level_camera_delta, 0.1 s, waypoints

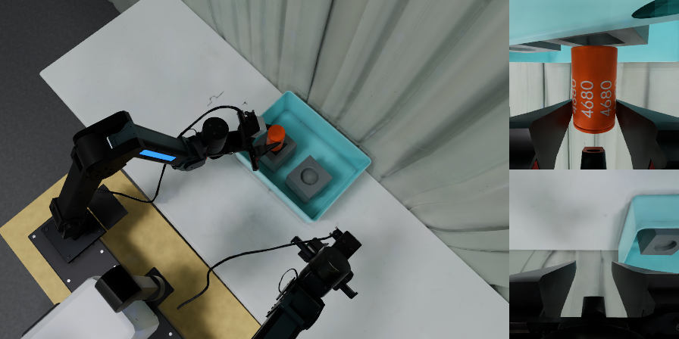R 181 906 75, 45 78 44, -70 0 72, 41. L 53 952 389, 94 25 25, -26 0 97, 46. Camera 1101, 0 96 30, 100 0 0

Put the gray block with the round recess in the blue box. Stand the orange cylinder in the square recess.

R503494488499500500501 L501497500500499498471
